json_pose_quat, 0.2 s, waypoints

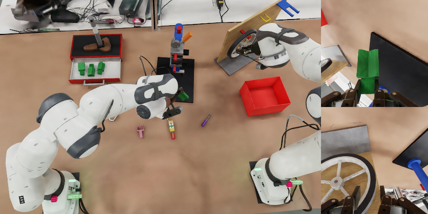R 607 -440 220, 49 42 -76, -47 86 18, 39. L 436 -100 124, 59 -50 -64, -2 78 -62, 25. Camera -164 24 1267, 41 -2 -91, -6 -100 -1
{"right": {"position": [0.607, -0.440, 0.220], "rotation": [0.306, -0.201, 0.916, 0.165], "gripper": 0.039}, "left": {"position": [0.436, -0.100, 0.124], "rotation": [0.288, -0.110, 0.899, -0.312], "gripper": 0.025}}

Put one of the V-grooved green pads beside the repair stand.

{"right": {"gripper": 0.038}, "left": {"position": [0.430, -0.122, 0.122], "rotation": [0.309, -0.033, 0.901, -0.304], "gripper": 0.000}}
